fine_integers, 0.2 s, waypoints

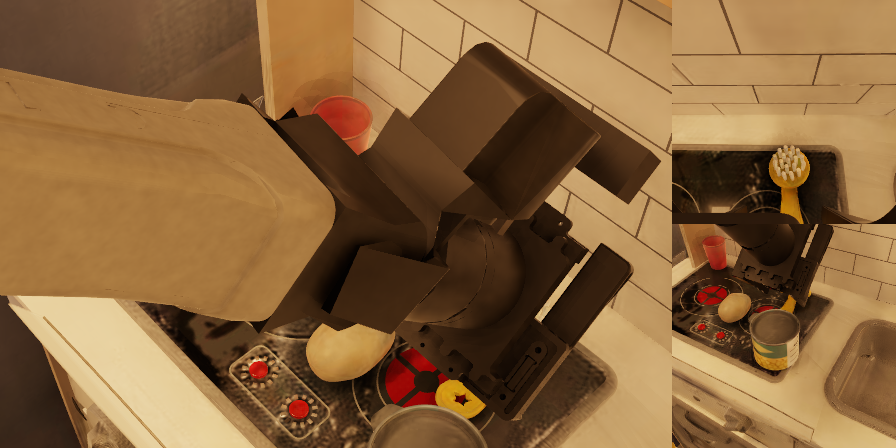R 430 -50 34, 65 1 -76, 0 -100 -1, 64. Camera 139 -238 556, 43 47 -77, 73 -68 0
42964,-4983,3364,-29362,76,-10776,6404

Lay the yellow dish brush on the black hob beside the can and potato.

40479,-5351,7957,-29098,30,-11656,7400
